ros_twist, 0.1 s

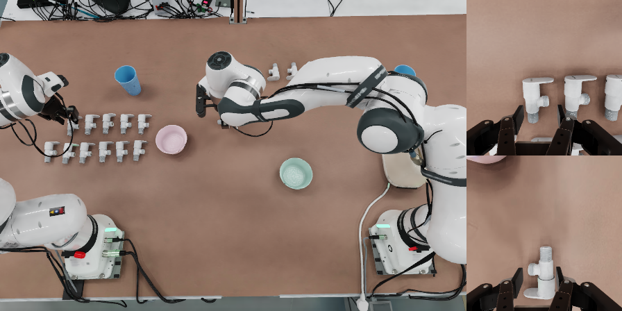R 431 69 44, 0 -1 -100, 100 2 0, 51. L 429 681 57, 0 -1 -100, 1 -100 1, 52. Camera -88 40 1025, 35 0 -94, -1 -100 -1

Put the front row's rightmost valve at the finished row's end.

right_twist: {linear: {x: 0.004, y: -0.016, z: 0.079}, angular: {x: 0.02, y: -0.01, z: -0.03}}
right_gripper: {position: 0.089}
left_twist: {linear: {x: 0.004, y: -0.137, z: 0.055}, angular: {x: 0.01, y: 0.02, z: -0.34}}
left_gripper: {position: 0.058}
